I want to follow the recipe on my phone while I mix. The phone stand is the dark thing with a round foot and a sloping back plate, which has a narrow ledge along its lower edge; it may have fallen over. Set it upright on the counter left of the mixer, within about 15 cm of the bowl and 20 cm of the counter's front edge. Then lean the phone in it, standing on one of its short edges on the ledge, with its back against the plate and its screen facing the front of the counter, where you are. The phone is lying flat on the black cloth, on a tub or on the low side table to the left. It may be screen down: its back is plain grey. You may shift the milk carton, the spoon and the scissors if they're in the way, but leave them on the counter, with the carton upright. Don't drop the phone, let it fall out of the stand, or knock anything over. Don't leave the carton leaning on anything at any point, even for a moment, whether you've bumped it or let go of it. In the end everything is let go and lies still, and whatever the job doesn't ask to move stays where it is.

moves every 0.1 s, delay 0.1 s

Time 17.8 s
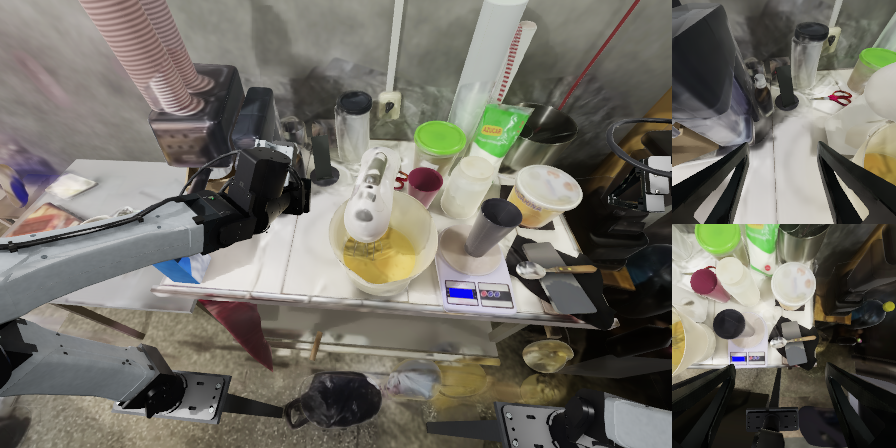C555 R610582314504588548600501490098 L472610356515550585598500483073

L518509537506496501500
L515510538506495502500
L511511540506494503500
L506512542506493504500
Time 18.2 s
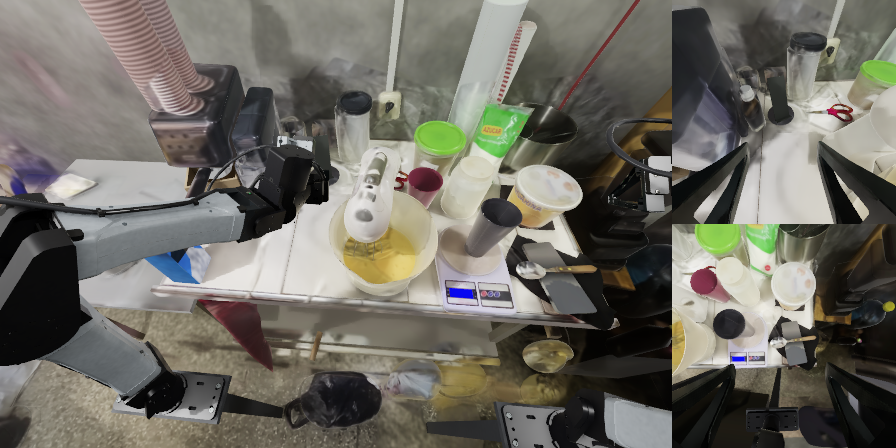C555 R610582314504588548600501490098 L480614367514544589599498485073

L500513544505491504500
L496513545505489505500
L494508533504491504500
L493508529504491504500
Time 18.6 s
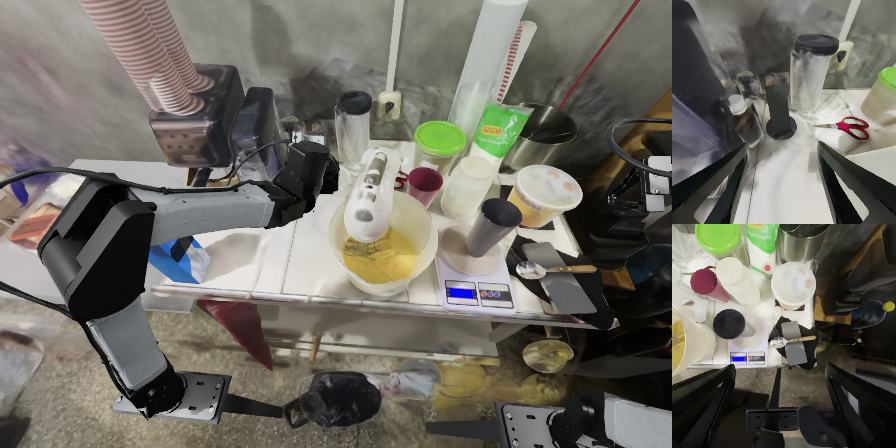C555 R610582314504588548600501490098 L483619379507540591600500492073

L493506528504491504500
L493507529504491504500
L491508523503492504500
L491507520503493504500
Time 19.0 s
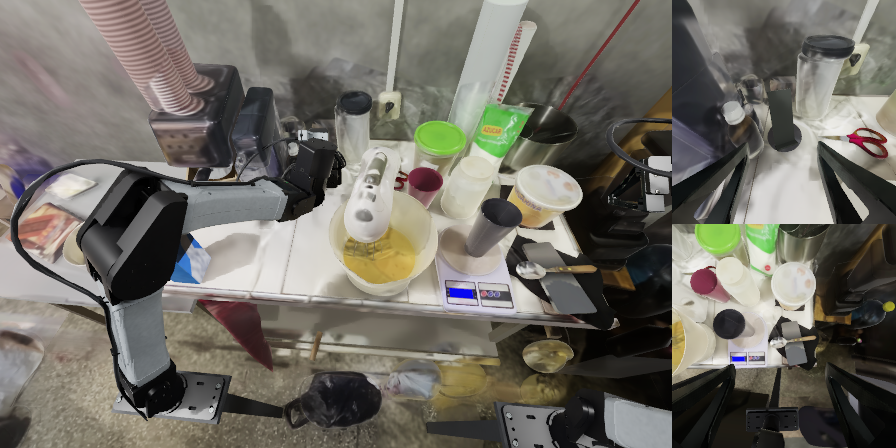C555 R610582314504588548600501490098 L483622386501537593600501499073

L492505519503493504500
L493505518502494504500
L492506517502494504500
L492506516502494503500
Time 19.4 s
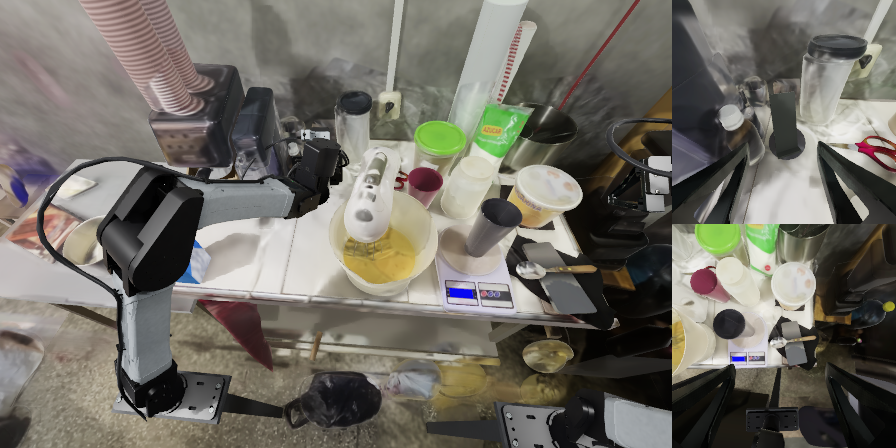C555 R610582314504588548600501490098 L483623390497535594600503503073

L492506516501494503500
L492506516501495503500
L492505513501495503500
L492506509500496503500
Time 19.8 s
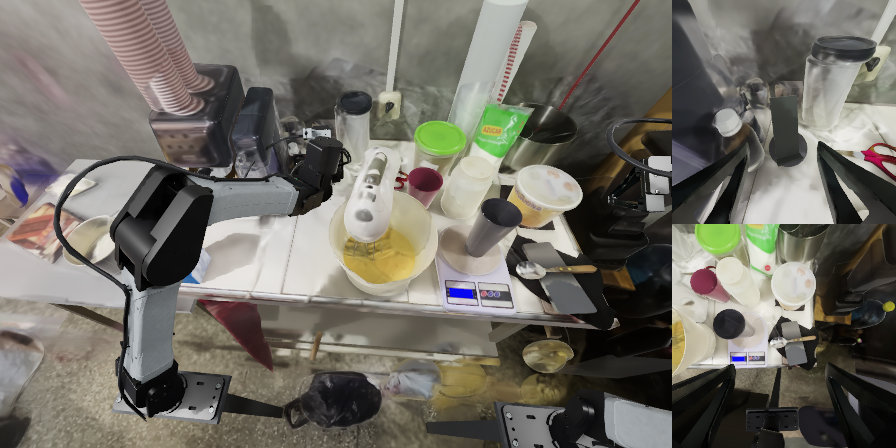C555 R610582314504588548600501490098 L483624393494534594600503506073

L493505508500497503500
L493504507500497503500
L494505507500497503500
L493505507500497503500
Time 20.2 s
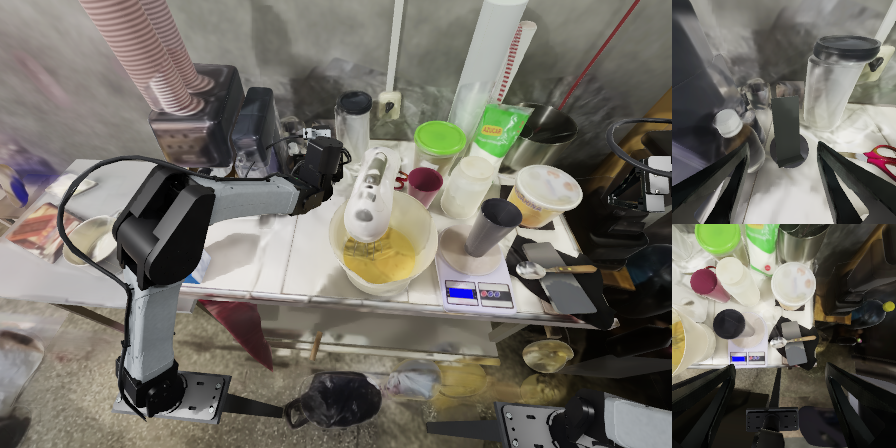C555 R610582314504588548600501490098 L483624393493533594600503507073

L494505505500498503500
L496503503
L498500502
hold
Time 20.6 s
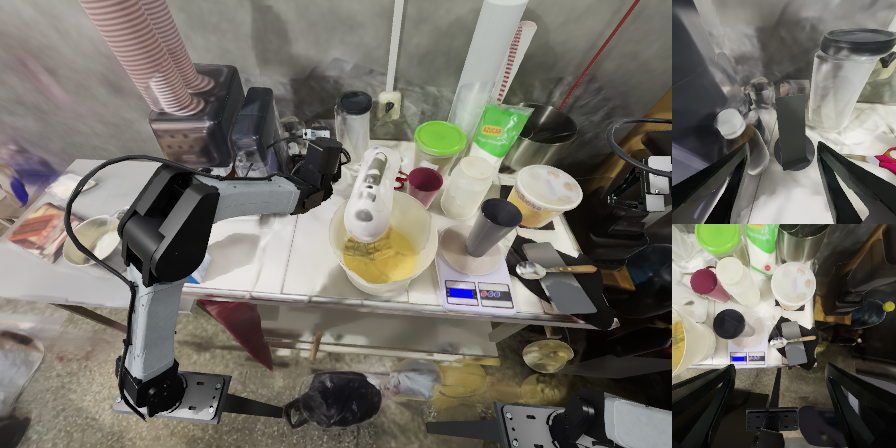C555 R610582314504588548600501490098 L481625395490533594599506509073

hold
hold
hold
L501502512500498499500
L501504524500497499500
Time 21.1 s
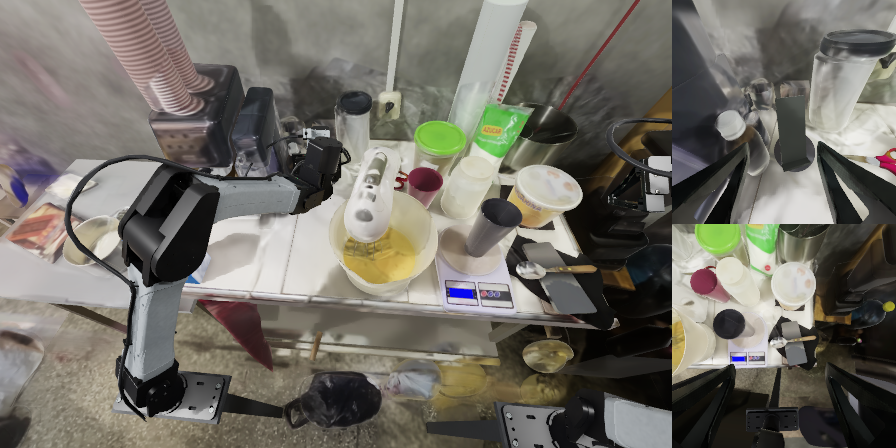C555 R610582314504588548600501490098 L481625395490533594599506509073

L499507531500496499500
L498510531499495499500
L499508520499497500500
L501505517500497499500
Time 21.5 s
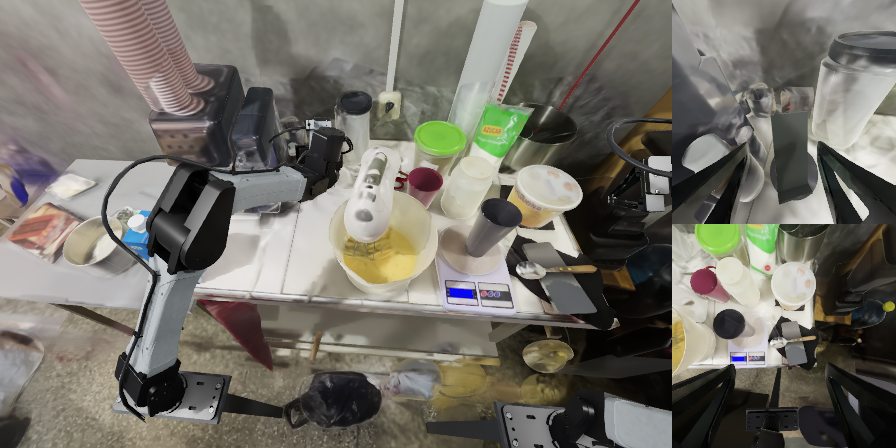C555 R610582314504588548600501490098 L481626406486532594599505513073

L501504516
L501504517500497499500
L499507512
L499507510
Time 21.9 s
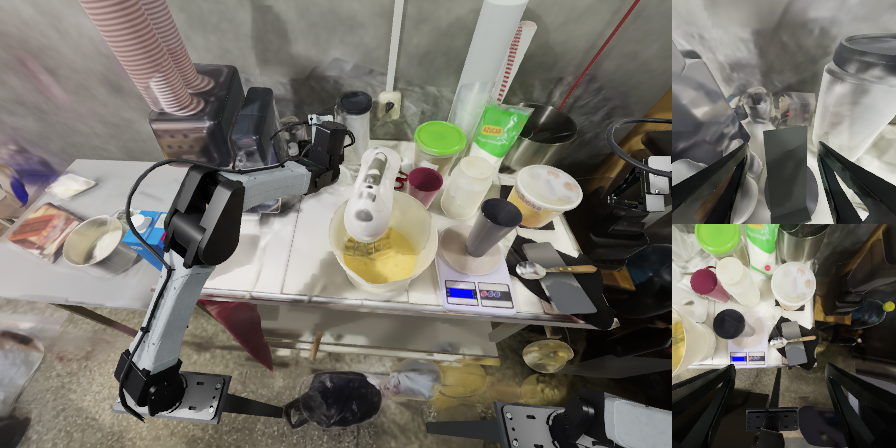C555 R610582314504588548600501490098 L482627412484531594599505516073

L500506508499498499500
L500505508
L499505507
L499506507499498499500
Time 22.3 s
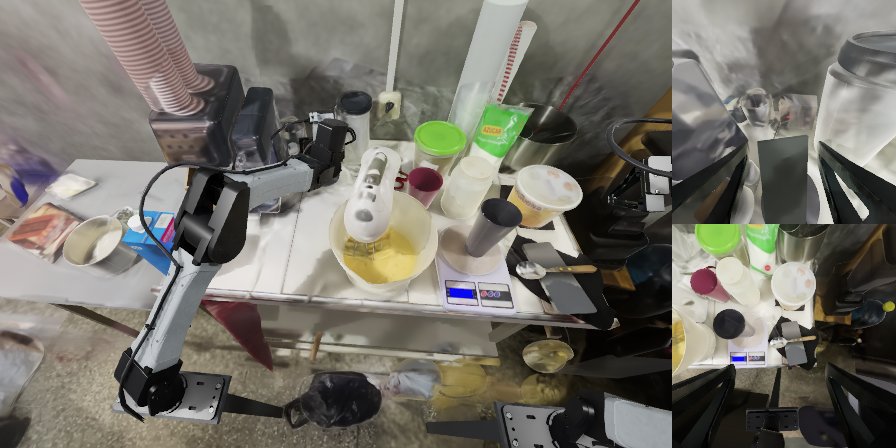C555 R610582314504588548600501490098 L482627415482531593598505517073

L499506508
L500506505
L499505502
L500505500
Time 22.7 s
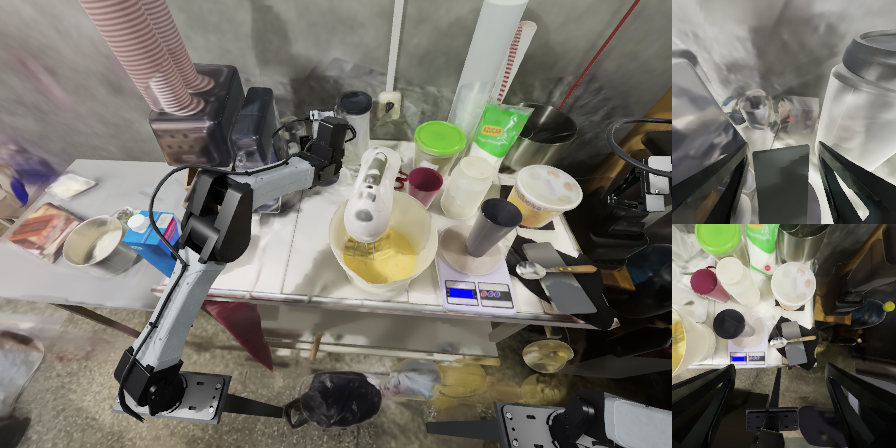C555 R610582314504588548600501490098 L482628418481531593598505518073

L500504499499499499492
L500505499499499499492
L500506499499499499485
L500505499499499499485
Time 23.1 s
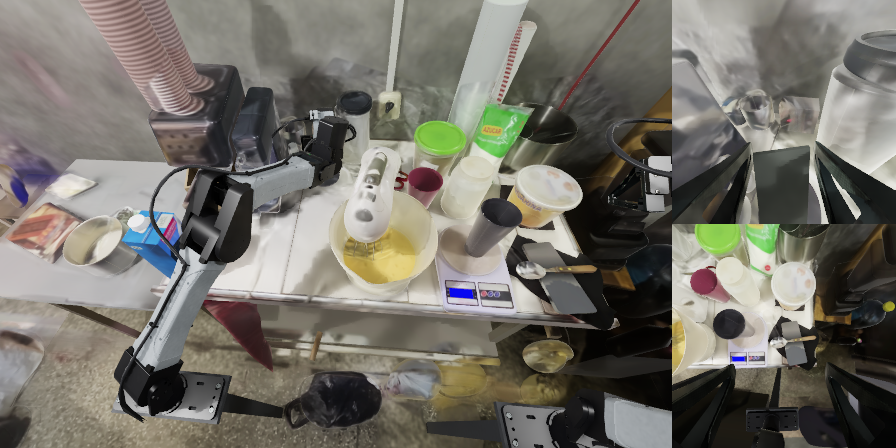C555 R610582314504588548600501490098 L482628418481531593598505519063

L500503499499500499485
L501500499500500499485
L501499500500500499485
L501499500500500499492
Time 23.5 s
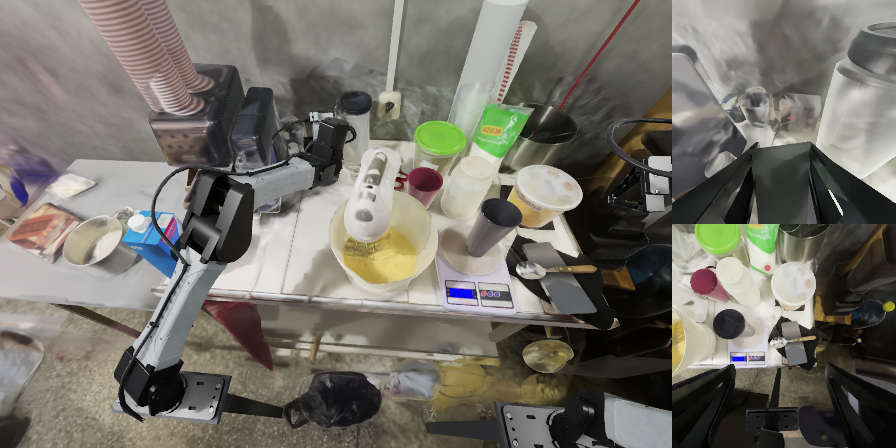C555 R610582314504588548600501490098 L482629418480532593598505519050

L501499500500500500492
L501499500500500500492
hold
hold
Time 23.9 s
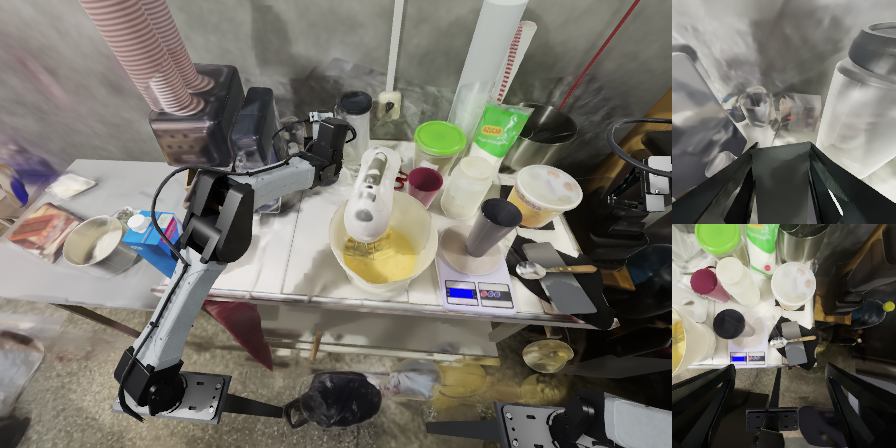C555 R610582314504588548600501490098 L482629418480532593598504520050

hold
L504491492500502499490
L507482484500503497490
L508479472500506495490
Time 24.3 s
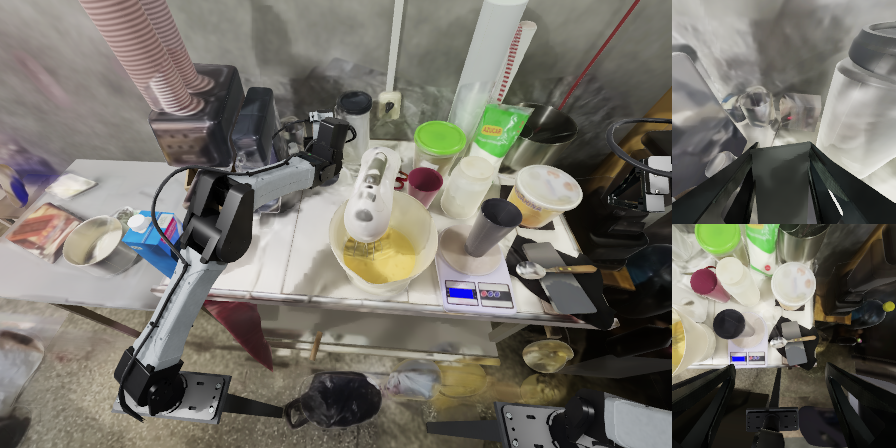C555 R610582314504588548600501490098 L481629417480532592598504520050

L509476462499510492490
L511475455500513491490
L512473454500514491490
L510473453501514492490
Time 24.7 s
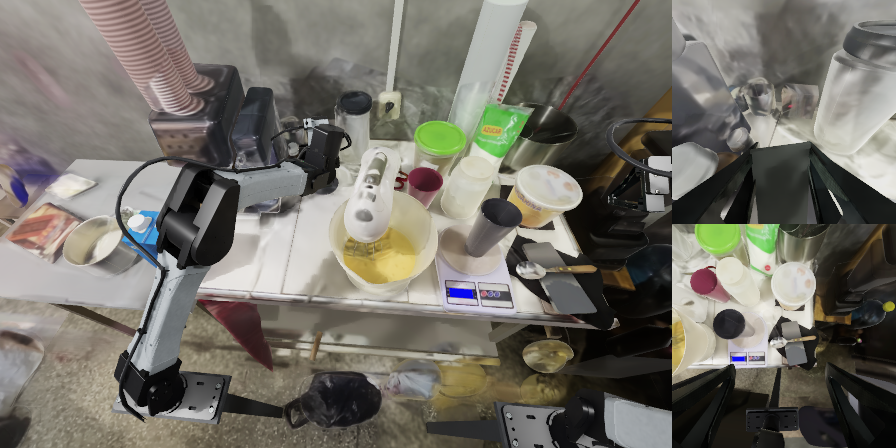C555 R610582314504588548600501490098 L480629407487536592599501514050

L507472454502513494490
L504472454502512495490
L502470454503512496490
L501470454503511497490
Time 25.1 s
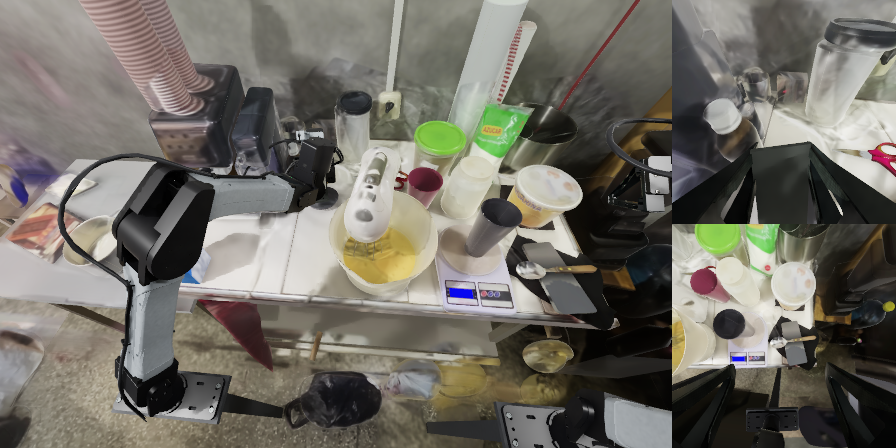C555 R610582314504588548600501490098 L480628393497539592600497504050

L500471454504511498490
L500472454504511499490
L499475454504511500490
L498476454504511501490
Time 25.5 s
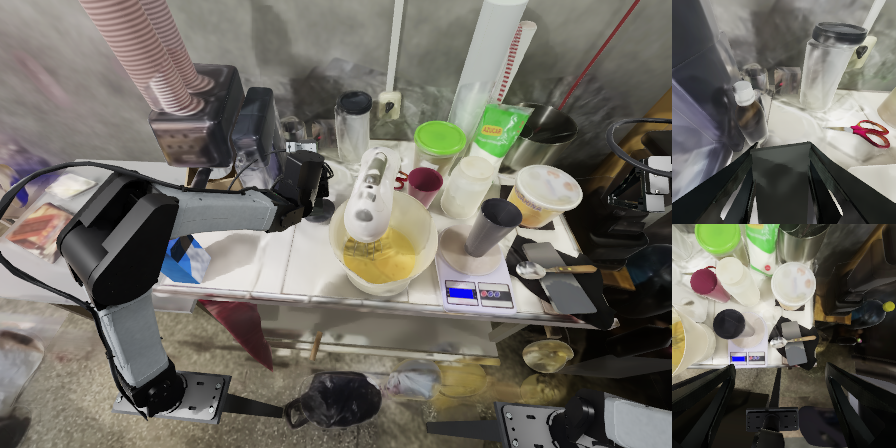C555 R610582314504588548600501490098 L478626380505539592600496496050

L498478454504511501490
L497480454504511501490
L498481454504511501490
L498483454505511501490
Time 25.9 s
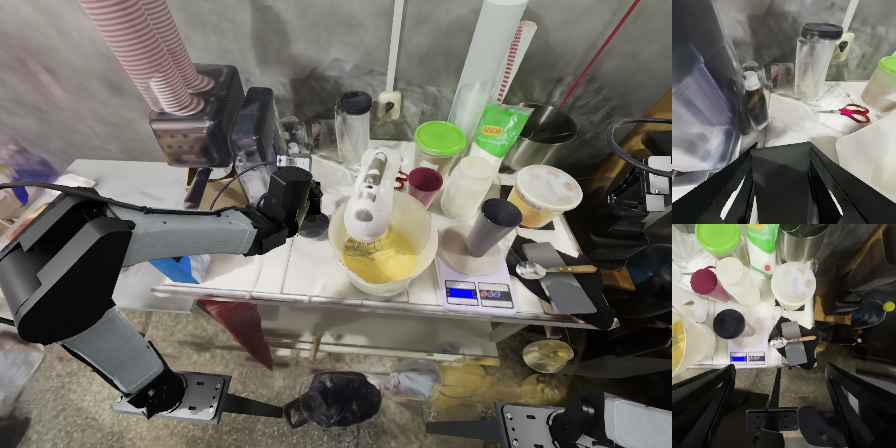C555 R610582314504588548600501490098 L476624366511539591599498489050

L498484453505511501490
L497487453505510502490
L497489455505510502490
L498489468505507501490
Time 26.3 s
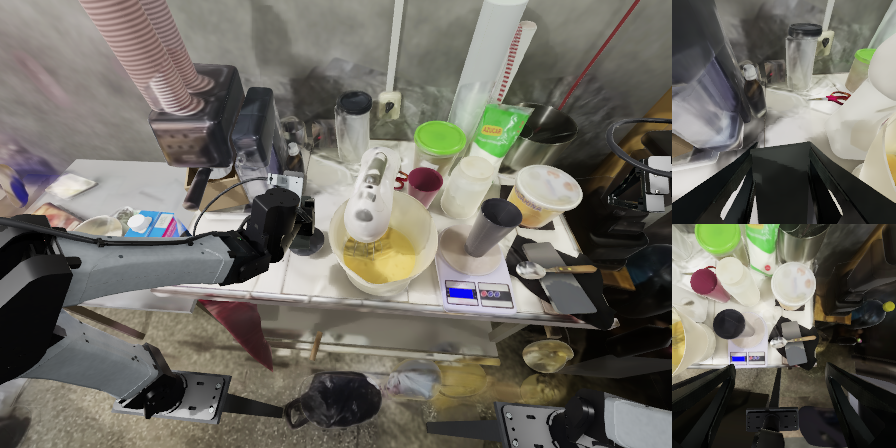C555 R610582314504588548600501490098 L475623352519538590598500480050

L496493473505505501490
L495496475505505501490
L494499474504504502490
L495497479504503501490
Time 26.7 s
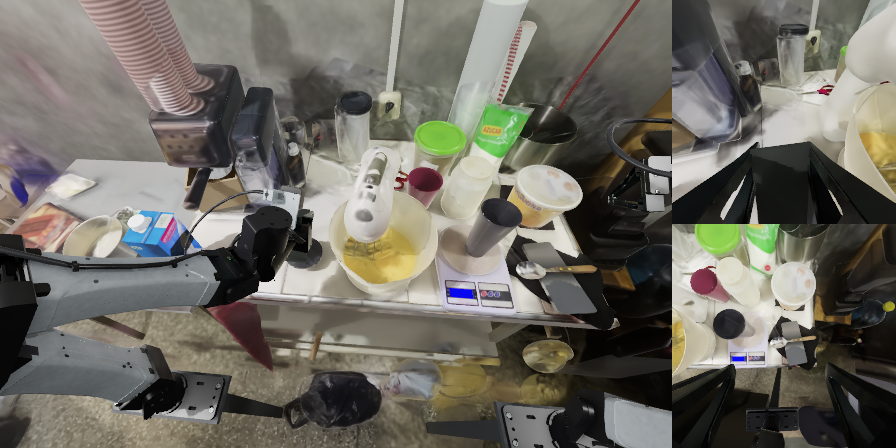C555 R610582314504588548600501490098 L474624344523537590597502474050

L496497485504502500490
L496499489504502500490
L495501491504502500490
L496502491503502501490
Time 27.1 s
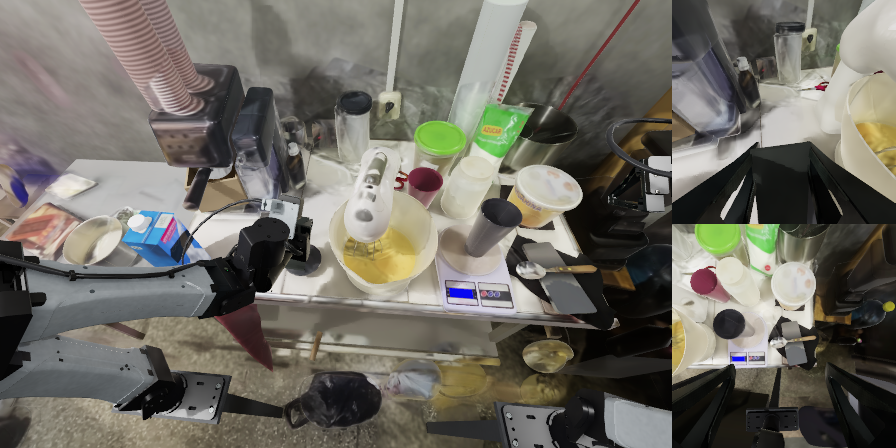C555 R610582314504588548600501490098 L474625341525536590596502473050

L497505491502502502490
L497507491502502502490
L497508491502502502490
L496508492501501503490
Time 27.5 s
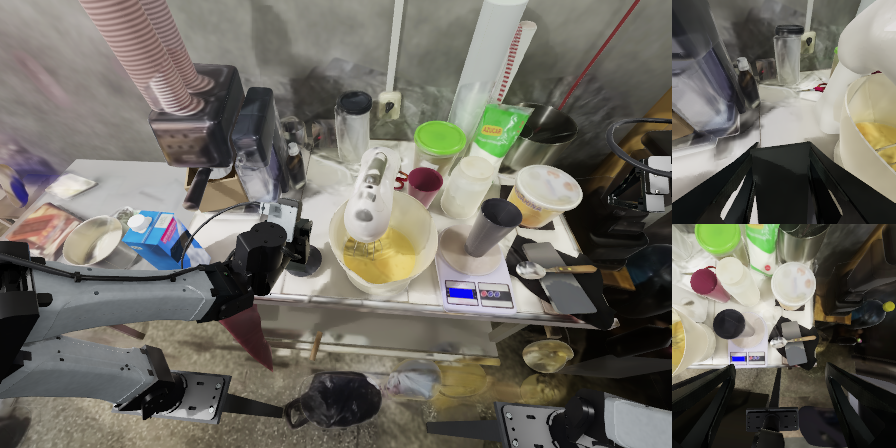C555 R610582314504588548600501490098 L474626340526534590596501472050

L497505493501501503490
L497502494
L497501494
L497501494
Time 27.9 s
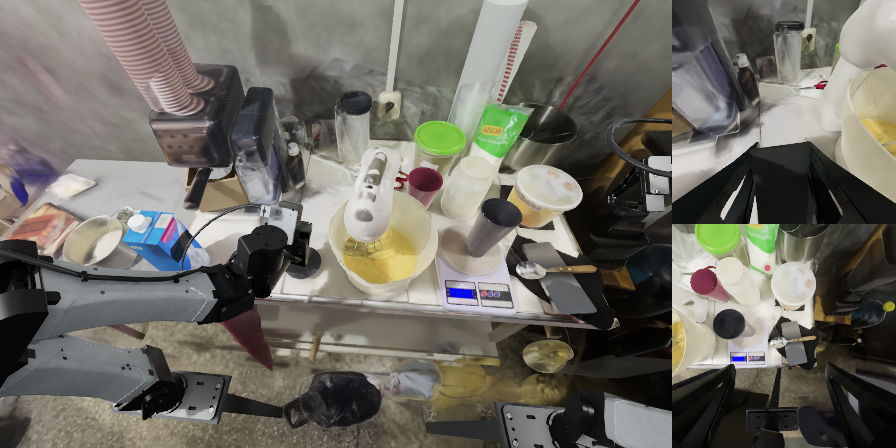C555 R610582314504588548600501490098 L474628340526535590596501472050

L498501494
L498500495
L499498497
L499496498
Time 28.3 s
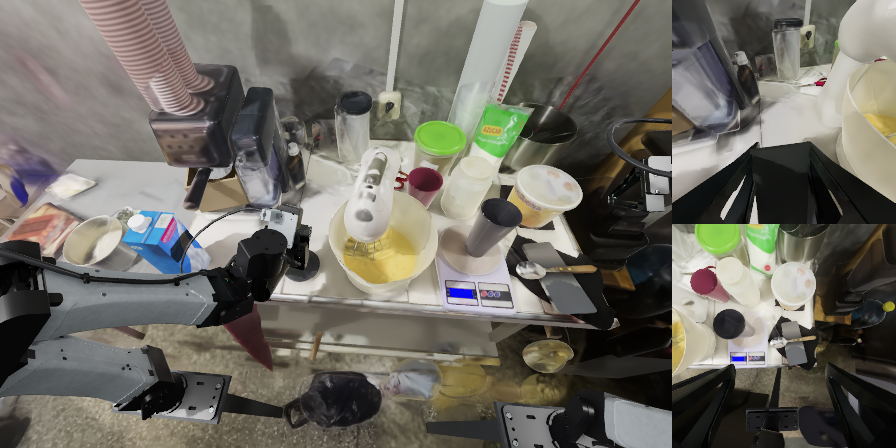C555 R610582314504588548600501490098 L473629339526535590596503471050

L499495499
L500495500
L500496500
hold
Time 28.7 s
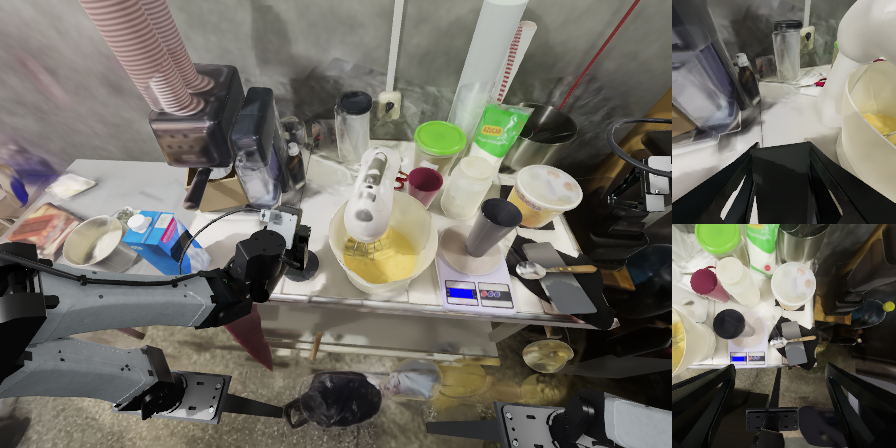C555 R610582314504588548600501490098 L473628338526534590596504471050

hold
hold
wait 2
L500502500
L500504500
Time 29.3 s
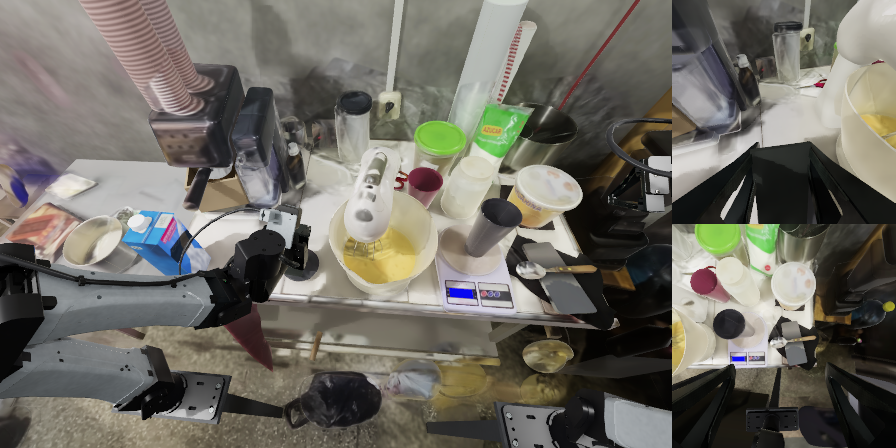C555 R610582314504588548600501490098 L473628338526534590596504471050

L500507500
L500510500
L500513500
L500516500498500502490
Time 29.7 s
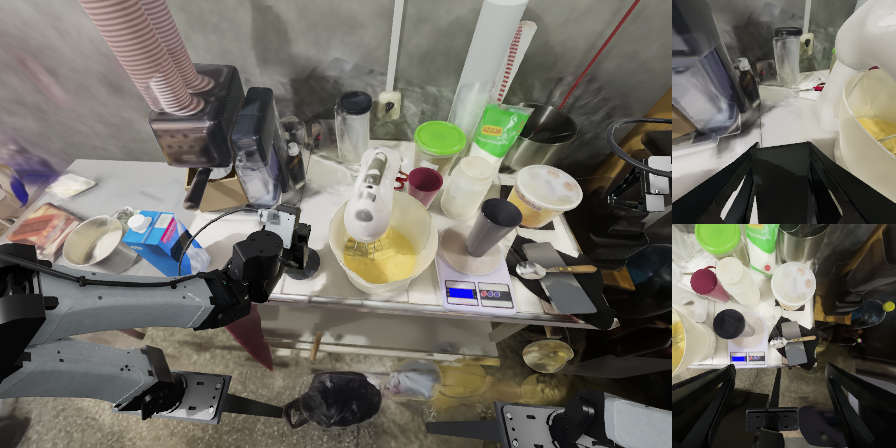C555 R610582314504588548600501490098 L473627339527532591596502471050

L499517500498500503490
L499517499498500503490
L499517500498500503490
L499517500497500503490
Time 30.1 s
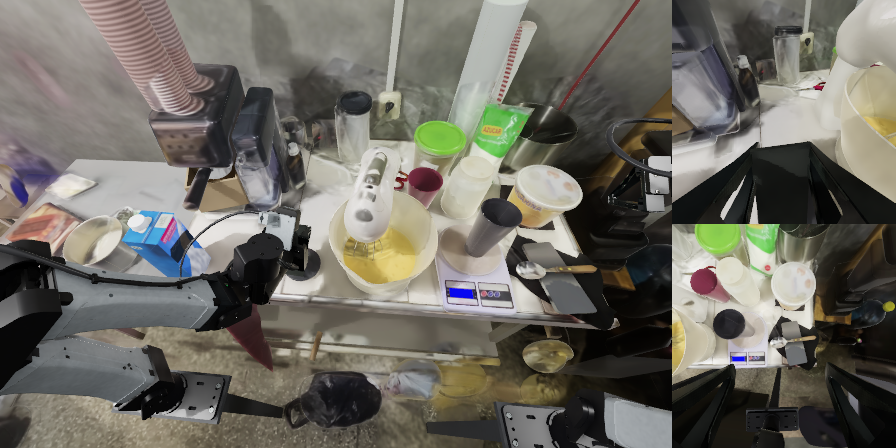C555 R610582314504588548600501490098 L473629339527531591596501471050

L500516499497500503490
L499516499497500503490
L499516499497500503490
L499517499496501503490
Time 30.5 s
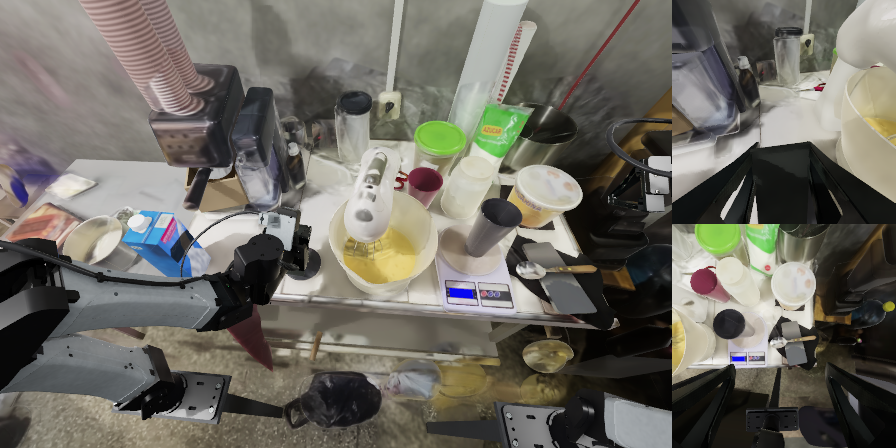C555 R610582314504588548600501490098 L473629339527530592596501472050

L499517499496501504490
L499517499496501504490
L500500500500500500490
L500500500
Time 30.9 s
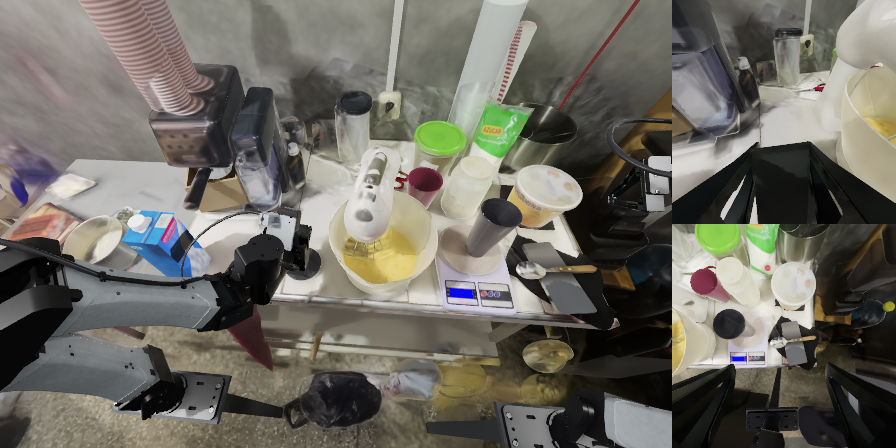C555 R610582314504588548600501490098 L473629339527530592596502472050

hold
hold
R502509501499507501460 L500501500500500500537
R504518503499513502460 L499501500500500500537
R506527503498520503464 L498499493500500500520
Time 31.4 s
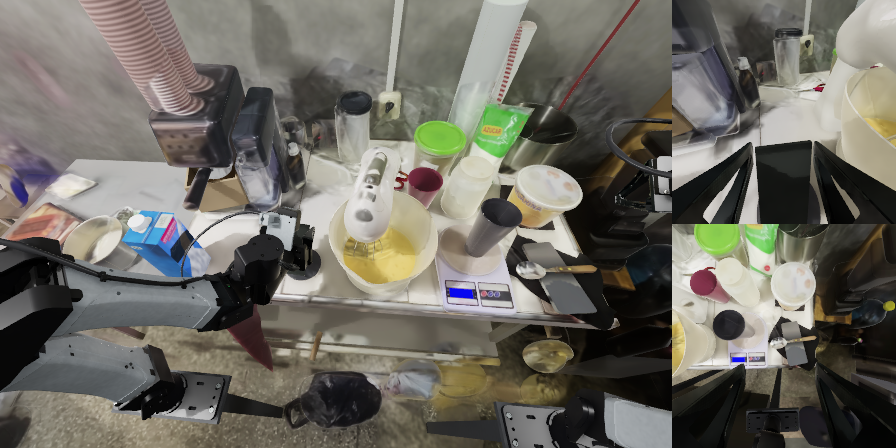C555 R610584314504588548599502488068 L473629339527529592596501472075

R506530502497524504481 L496498487
R507530501497527503491 L493493478
R509530501498529503500 L491487474
R510530500498529503500 L489485471
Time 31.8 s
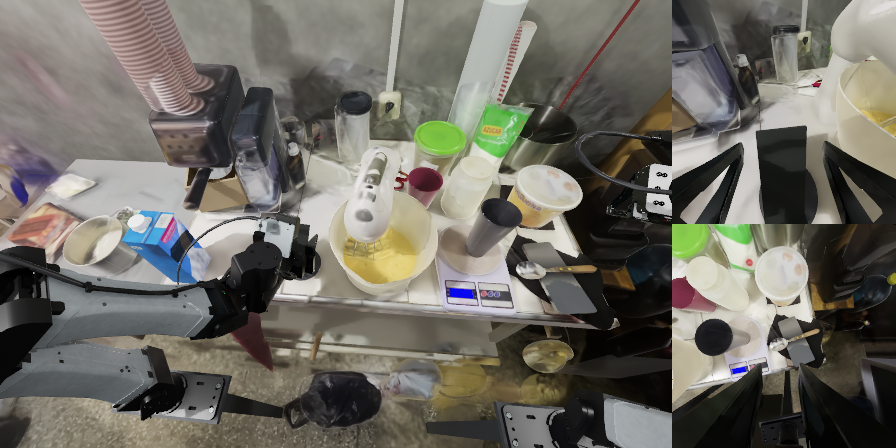C555 R611594316510589543595505468041 L472629334528531591595503470085

R510530500499530502500 L488485470501498498500
R510531501499529502500 L487486470501497498500
R509532501499529502500 L487485470501496497500
R510534501498530502500 L490489482501496496500
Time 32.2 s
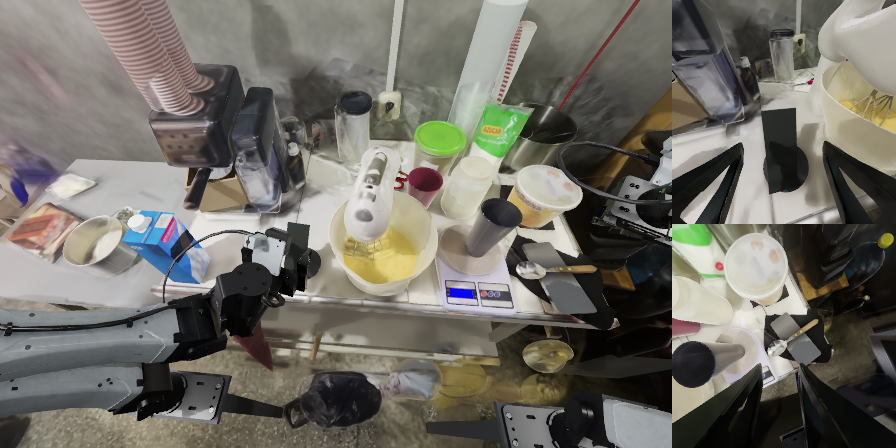C555 R613604318518590538583507444041 L470625323529531590595505468085

R510536501497530502500 L492492493501496496500
R510536501498530502500 L493498500500496498500
R510535501498529502500 L496500499
R509535501499529501500 L497499499
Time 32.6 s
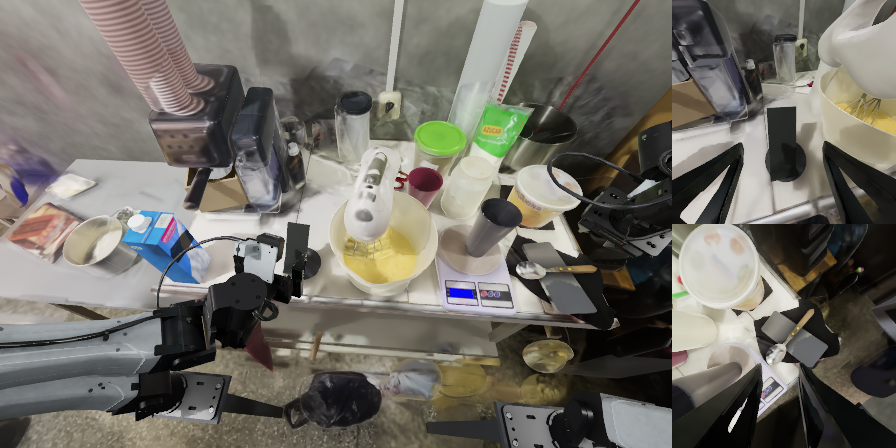C555 R615615319524592530564508424041 L468623320527530591596503470085

R509535501499529501500 L498499499
R509536500498529501500
R509535500499529500500
R507525499499522499500
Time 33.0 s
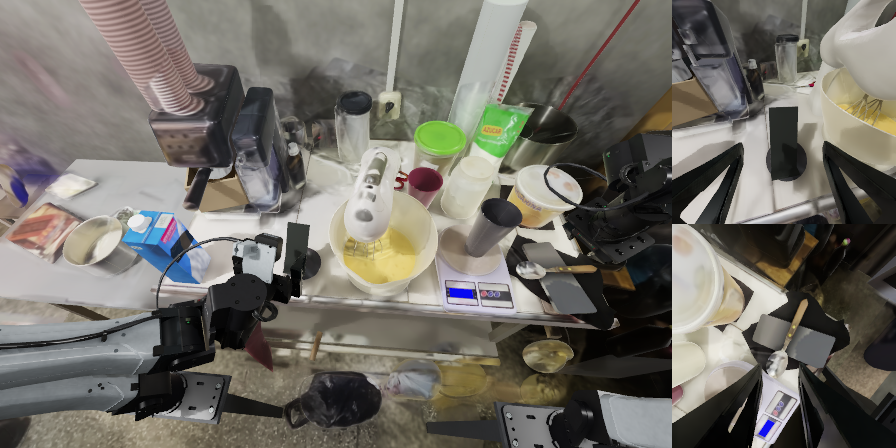C555 R617626320528593521541508409041 L468623320527530592596502472085

R506521498499519499500
R506519499500518499500
R506521499499517499500
R505518497498514499500
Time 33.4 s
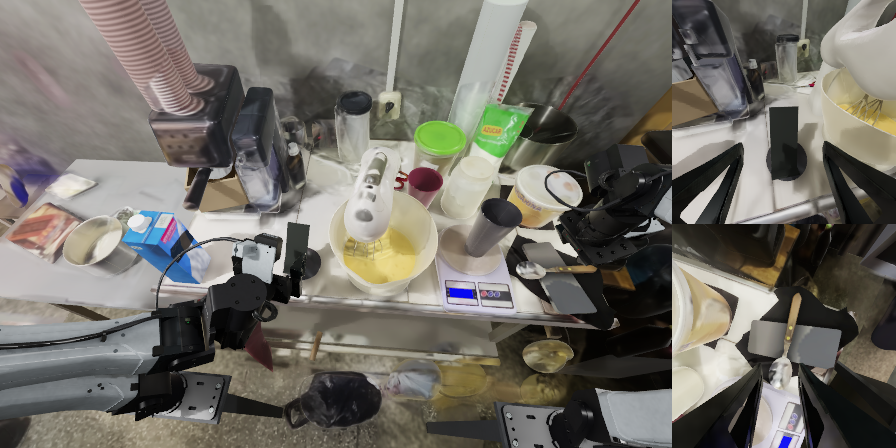C555 R619633321530594516523509403041 L468622320526530592596502472085

R505515498499512498500
R505513498499510498500
R504514497499509498500
R504514497498509498500
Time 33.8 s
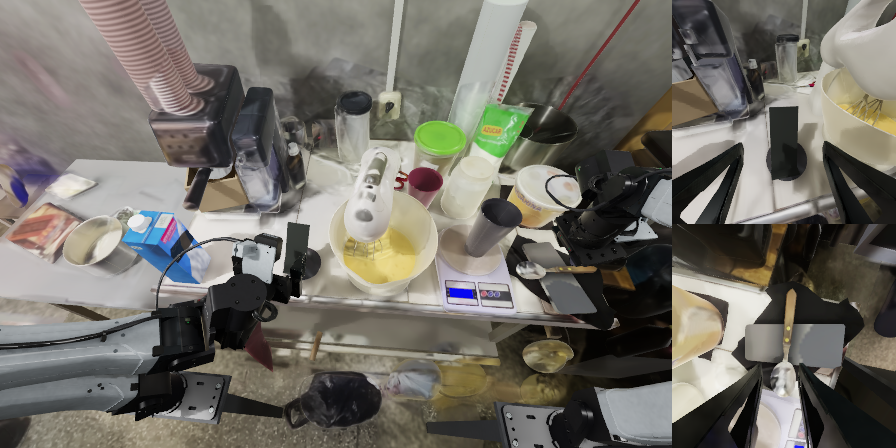C555 R619636321531594512512509401041 L468623320526530592596502472085

R504513497498509498500
R505513497498509497500
R504509498499507497500
R504506497499504497500
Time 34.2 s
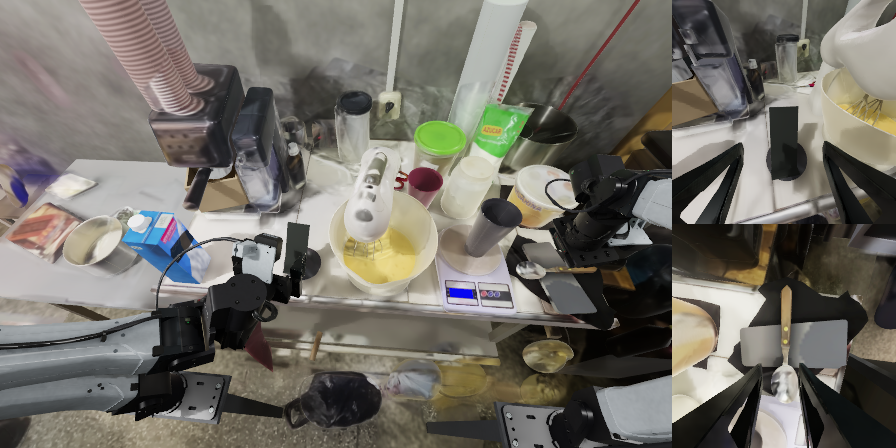C555 R619639321531595509505508400041 L468623320526530592596502472085

R503505497499502497500
R503505497498502497500
R503504497498502497500
R503504497498501497500
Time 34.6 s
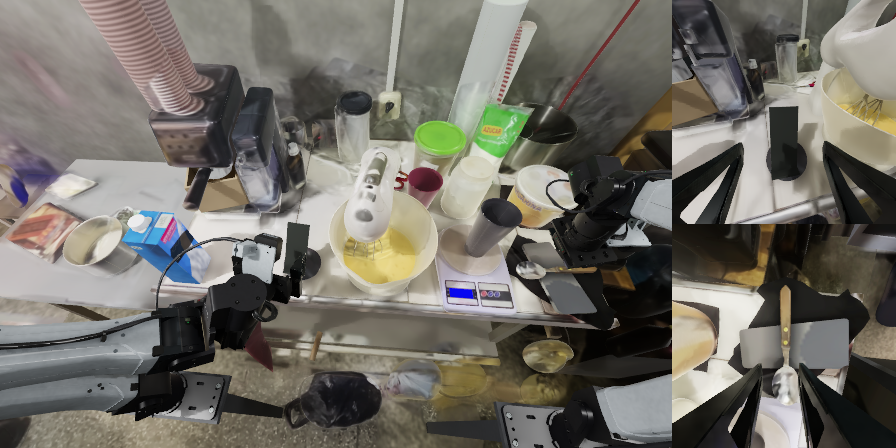C555 R620640321531595509503509400041 L468623320526530592596502472085

R502503497
R501502498
hold
hold
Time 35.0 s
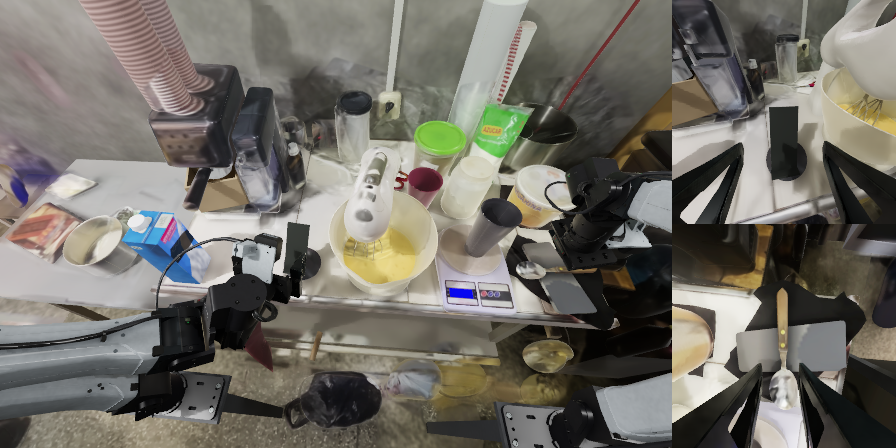C555 R620641321534594507502507400041 L468623320526530592596502472085

hold
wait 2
R504509500
R507518501
R507516498
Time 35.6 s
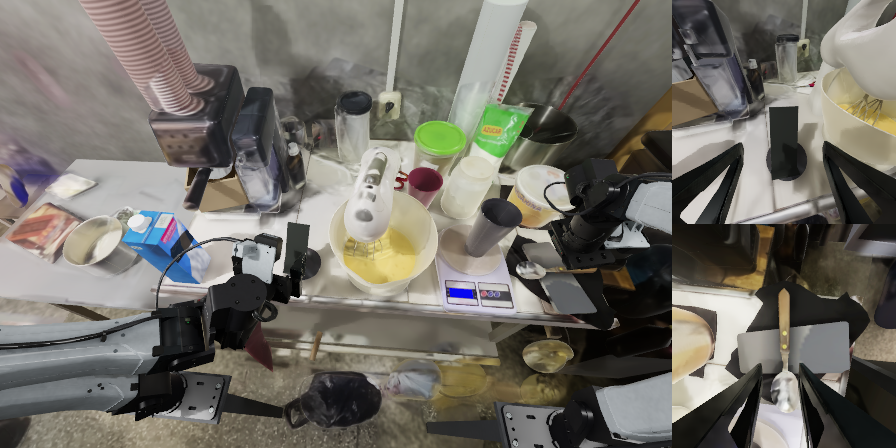C555 R621642321534594509502508400041 L468623320526530592596502472085

R508515496
R510513498
R509514498
R507512497
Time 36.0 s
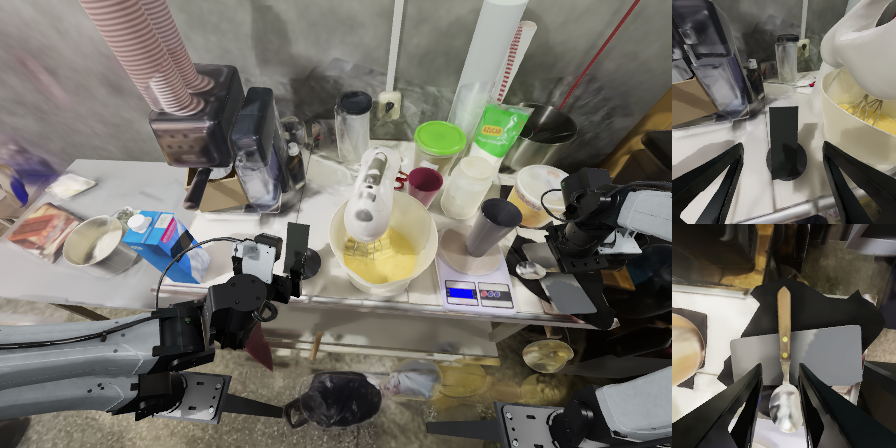C555 R622648322534594508501508400041 L468623320526530592596502472085

R506509498
R507508499
R507508498
R506508498
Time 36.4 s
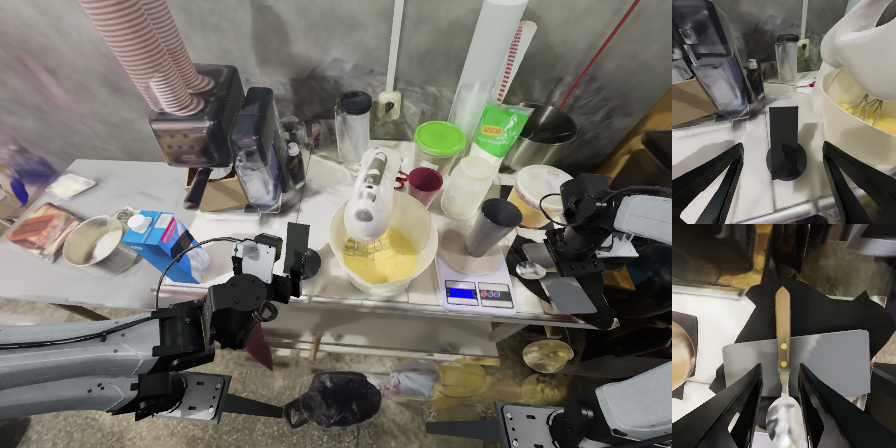C555 R624651322535593508502508400041 L468623320526530592596502472085

R506508498
R505506498
R504504498
R502502498
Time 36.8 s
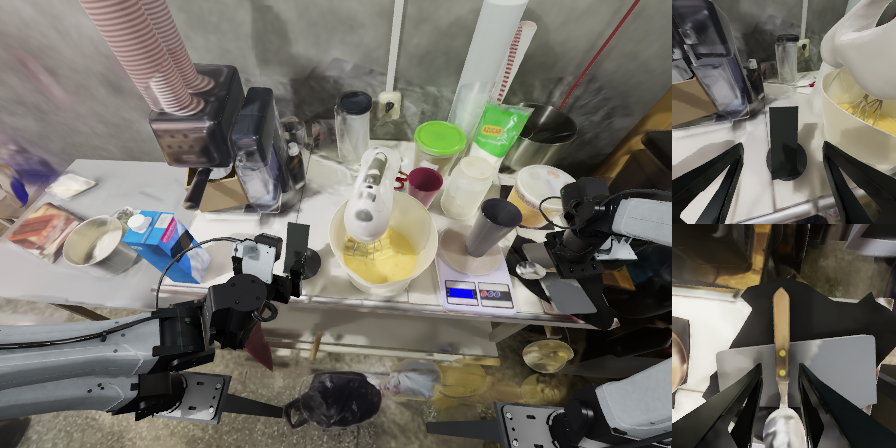C555 R625653321535593508502507400041 L468623320526530592596502472085

R502501499500498501495
R502501499500498501495
R502500499499499502490
R501499500500499502490
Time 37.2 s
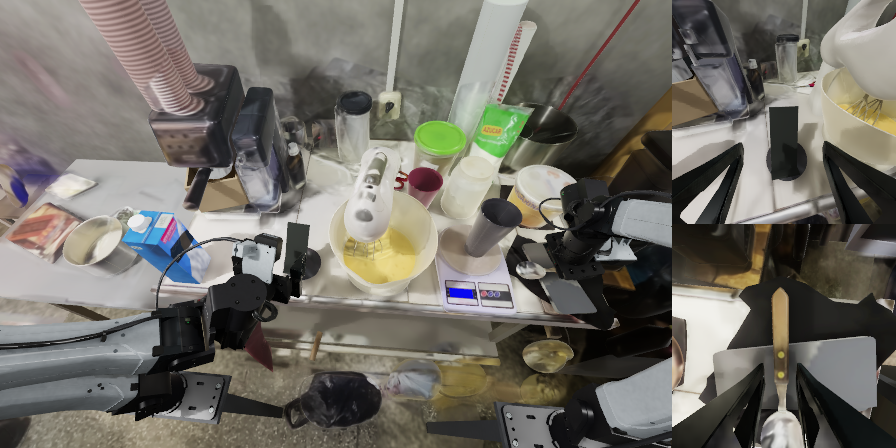C555 R625654321535593507502507400034 L468623320526530592596502472085

R500499501500499501490
R499499501500499501490
R499499501500500501490
R500499501500500501490
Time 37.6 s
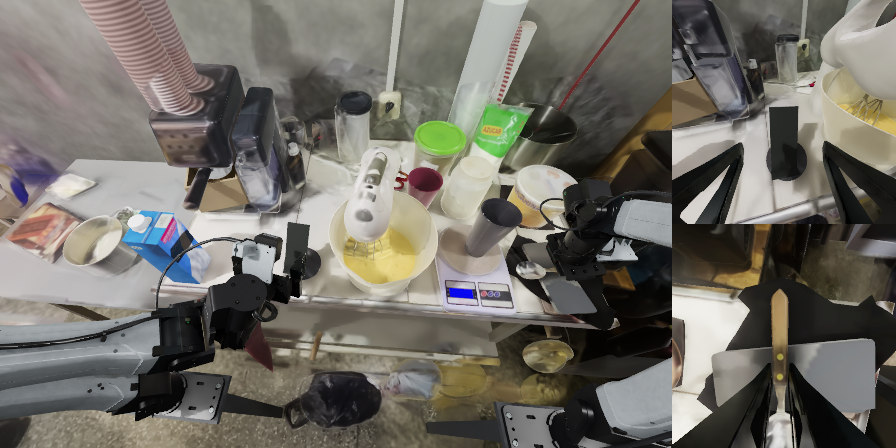C555 R625654321534594508503507400018 L468623320526530592596502472085

R500498502501500500492
R501498502501500500493
R501498501501500500495
R500498501501500500495
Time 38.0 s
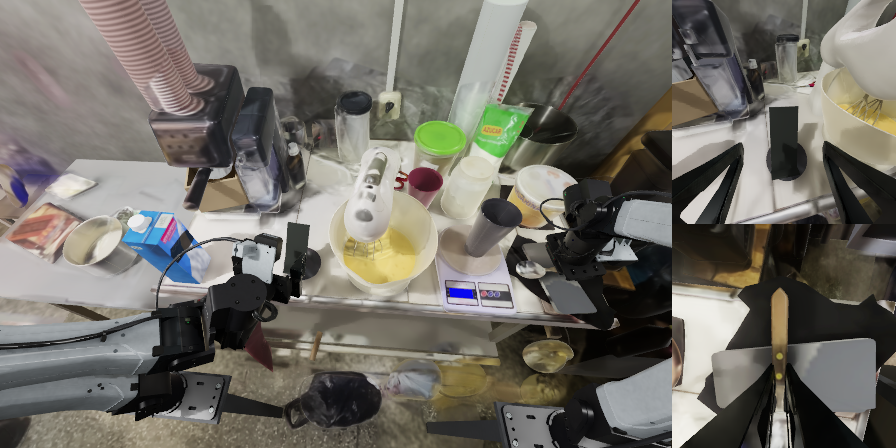C555 R625654321533594508503507400014 L468623320526530592596502472085

R500498501501500500505
R500498501
hold
hold
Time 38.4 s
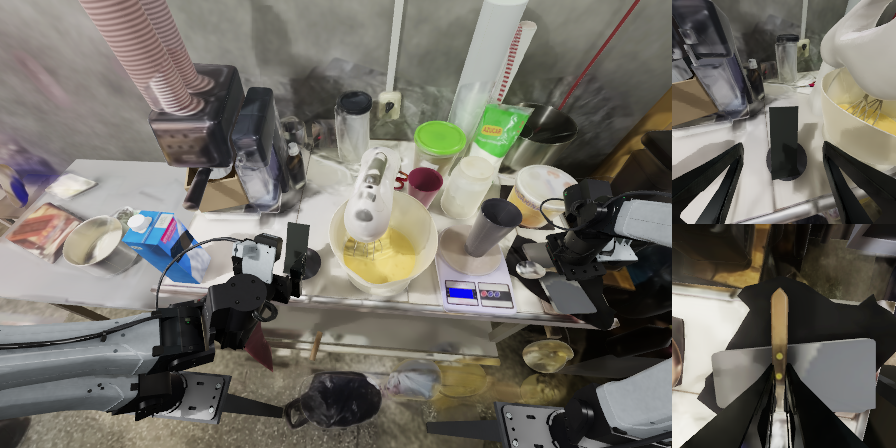C555 R625654321533594508503507400014 L468623320526530592596502472085

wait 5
R499486501500498500500
R499474502500495500500
R498472507502488500500
R496477512503481500500
R493487509500475500500
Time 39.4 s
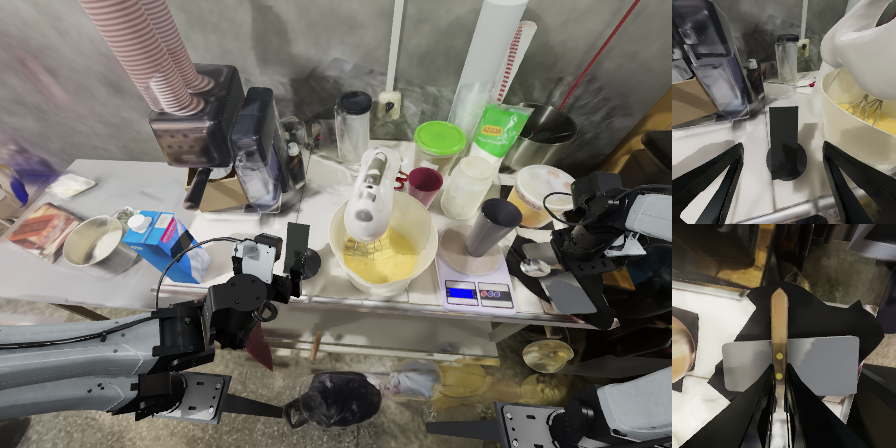C555 R624648321531594510510507401014 L468623320526530592596502472085

R491494508499472500500
R489496508499471500500
R487499506499471500500
R485503503498470500500
